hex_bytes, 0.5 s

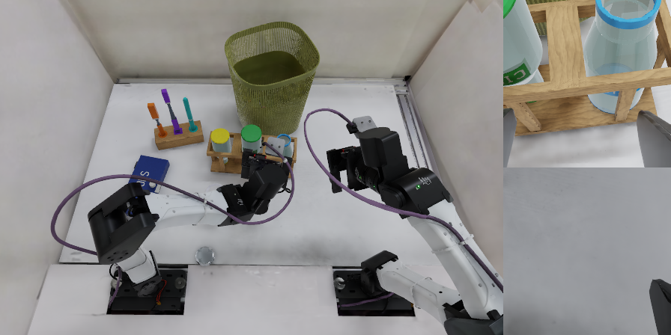R 233 705 391, -16 69 71, 97 -3 24, 86. L 38 781 467, 19 27 94, 98 3 -21, 68. Camera 940, -1 87 50, 100 1 0

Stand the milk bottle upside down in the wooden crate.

6E48E874482D6E97FC0AD8088B89258478BC7D43CB
